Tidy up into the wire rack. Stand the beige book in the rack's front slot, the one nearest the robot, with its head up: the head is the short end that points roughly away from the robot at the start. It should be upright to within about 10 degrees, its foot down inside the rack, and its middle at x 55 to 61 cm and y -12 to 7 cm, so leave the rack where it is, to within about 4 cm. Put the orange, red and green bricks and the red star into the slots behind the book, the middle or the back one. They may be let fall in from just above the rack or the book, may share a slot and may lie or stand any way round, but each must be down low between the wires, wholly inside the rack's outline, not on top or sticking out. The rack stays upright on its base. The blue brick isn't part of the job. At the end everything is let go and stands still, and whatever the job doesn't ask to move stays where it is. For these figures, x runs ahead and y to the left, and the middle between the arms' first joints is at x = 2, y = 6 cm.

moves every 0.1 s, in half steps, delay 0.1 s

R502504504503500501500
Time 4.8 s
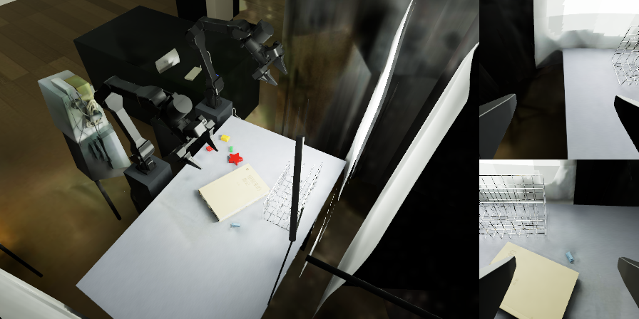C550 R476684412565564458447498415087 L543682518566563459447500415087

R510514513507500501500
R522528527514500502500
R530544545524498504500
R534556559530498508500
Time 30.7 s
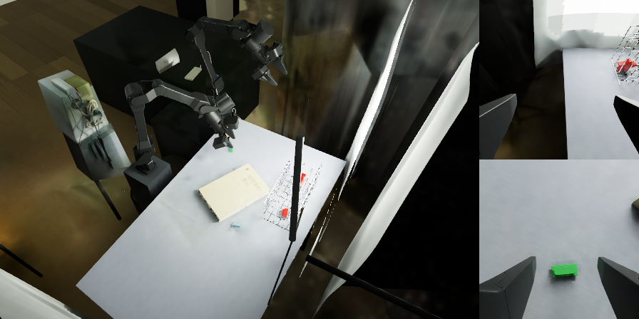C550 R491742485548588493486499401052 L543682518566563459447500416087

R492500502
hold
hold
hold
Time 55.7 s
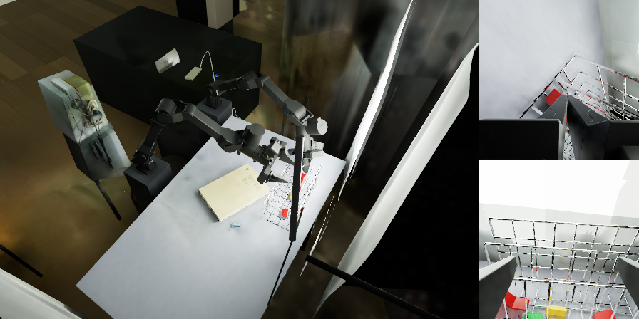C550 R547713420585526455455495411086 L567743443510573433535434433000

L492500488
L494500492500502500500
L495500494
L498500496
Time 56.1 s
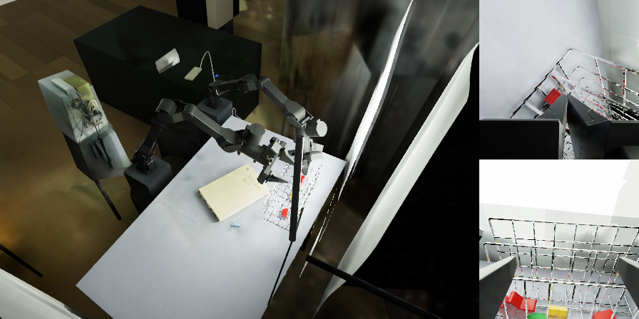C550 R547713420585526455455495411086 L565743441509573433534434433000

hold
L504498509500498500500
L507498519
L509498518499496498500
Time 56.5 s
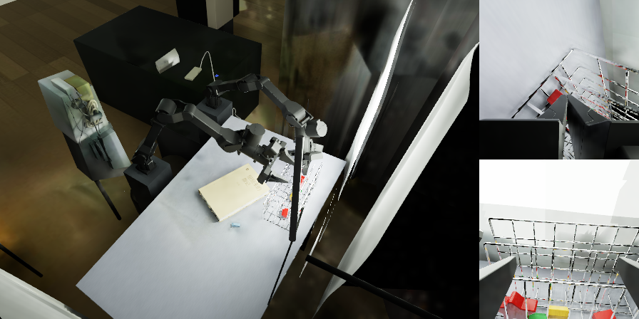C550 R547713420585526455455495411086 L566743442509574433534434433000

L507486528496496497540
L503474539496494495540
L502466546496494495540
L499460545495494494540
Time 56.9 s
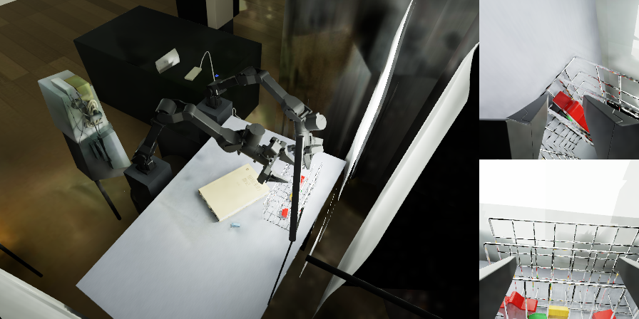C550 R547713420585526455455495411086 L567740448513572432535432435040

L497476526496496495538
L497490508499498498525
hold
hold
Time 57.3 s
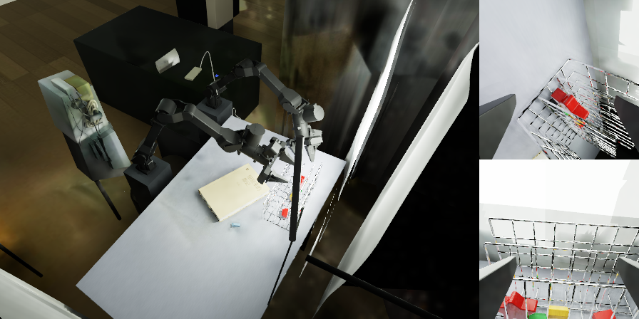C550 R547713420585526455455495411086 L567735452516570431535430437087

hold
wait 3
R494500492503502501500
R479502474509504505500
R456508450516508510500
